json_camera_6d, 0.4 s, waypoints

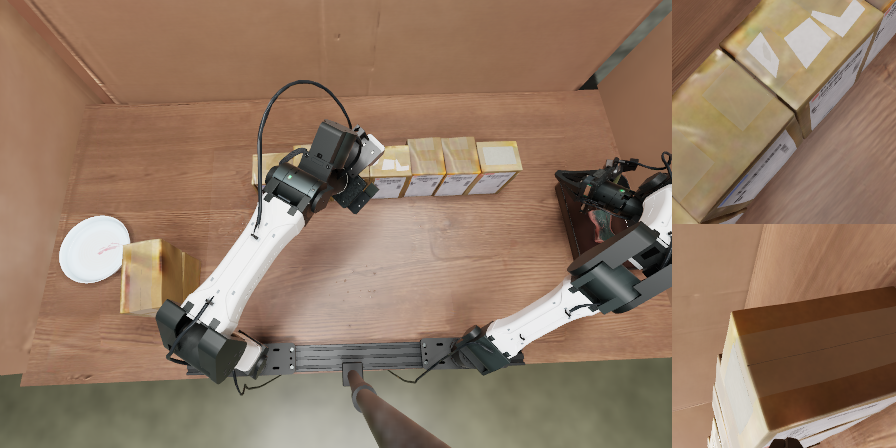R 532 -117 820, -57 -51 64, 28 61 74, 0. L 36 -104 720, 40 -21 89, 68 72 -14, 93. Camera 908, -1 -32 -95
{"right": {"position": [0.532, -0.117, 0.820], "rotation": [0.770, -0.604, 0.206, 0.278, 0.608, 0.743], "gripper": 0.000}, "left": {"position": [0.036, -0.104, 0.720], "rotation": [0.608, -0.663, -0.437, 0.684, 0.717, -0.138], "gripper": 0.093}}

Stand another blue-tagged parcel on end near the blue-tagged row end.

{"right": {"position": [0.532, -0.116, 0.821], "rotation": [0.770, -0.603, 0.208, 0.278, 0.611, 0.741], "gripper": 0.000}, "left": {"position": [-0.113, -0.062, 0.676], "rotation": [0.497, -0.767, -0.406, 0.803, 0.584, -0.119], "gripper": 0.094}}
